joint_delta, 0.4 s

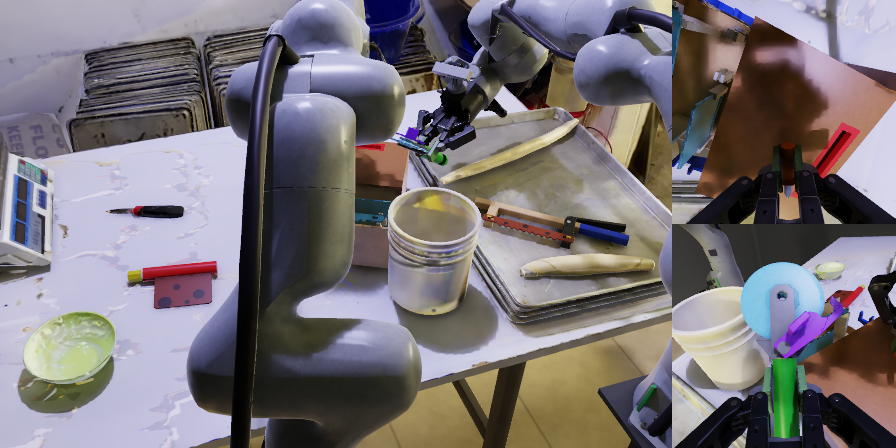R joints -2 53 1 -70 52 75 -130, 589 -96 178, -53 78 -33, 84 54 -7, 25. L joints -18 43 -3 -75 2 119 -112, 696 45 150, 1 -1 -100, 100 2 1, 14. Camera -482 407 966, 74 -22 -64, -29 -96 -1

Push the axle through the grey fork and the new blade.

R500500500500500500500475 L505436510463492468452486
